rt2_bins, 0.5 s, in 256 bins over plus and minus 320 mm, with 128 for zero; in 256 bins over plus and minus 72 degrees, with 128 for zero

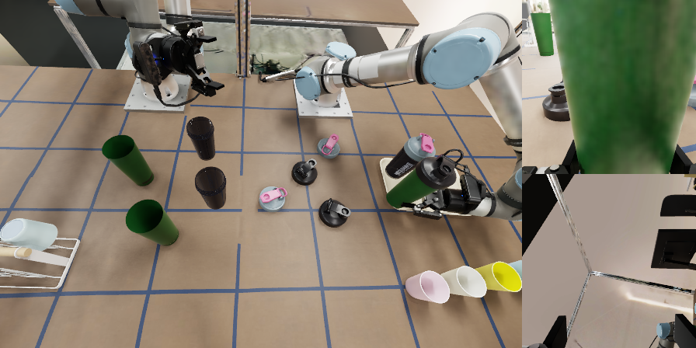R 393 -47 420, 62 74 26, 28 10 -96, 88. L 526 530 76, -27 -93 -26, -96 28 1, 71. Camera 819 15 709, -50 7 -86, 2 100 6

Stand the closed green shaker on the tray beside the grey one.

0 128 128 128 128 128 128 0 127 130 126 128 128 128 167
